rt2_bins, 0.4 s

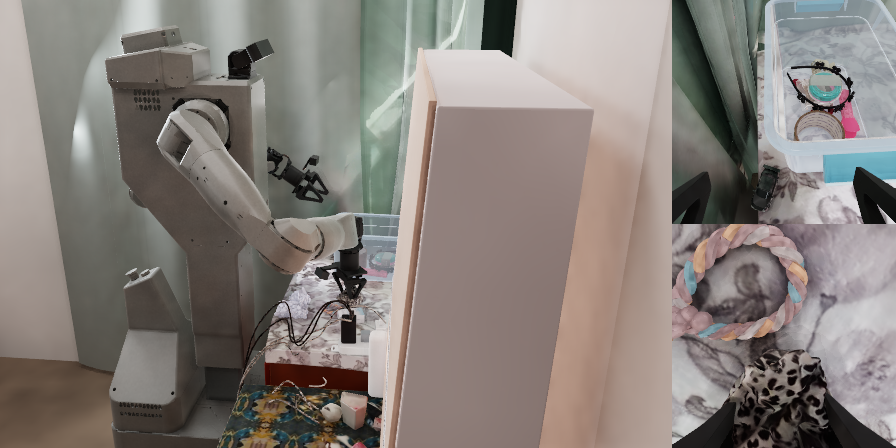R 403 -53 29, -1 -1 -100, -54 84 0, 47. L 278 289 226, 84 -6 -53, -8 -100 -1, 89. Camera 560 -1747 873, -11 93 -34, 99 12 0

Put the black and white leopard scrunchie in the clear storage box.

0 128 132 148 128 128 128 248 128 128 128 128 128 128 2
